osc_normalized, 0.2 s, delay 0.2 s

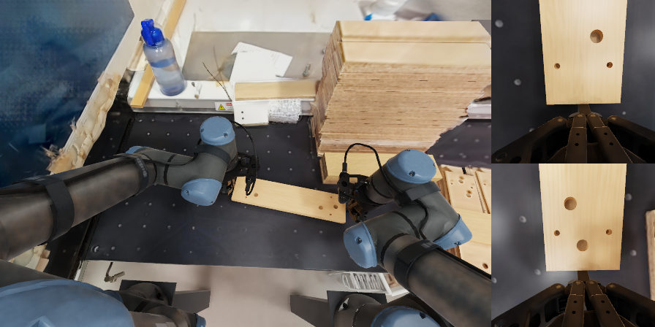R 313 -311 34, 1 4 -100, 99 -17 0, 0. L 381 77 34, -1 -4 -100, -99 17 0, 0. Camera 78 4 742, 48 4 -87, 5 -100 -1

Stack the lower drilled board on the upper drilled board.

[-0.004, -0.029, 0.012, 0.000, 0.000, 0.000, 1.00, -0.002, -0.031, 0.014, 0.000, 0.000, 0.000, 1.00]
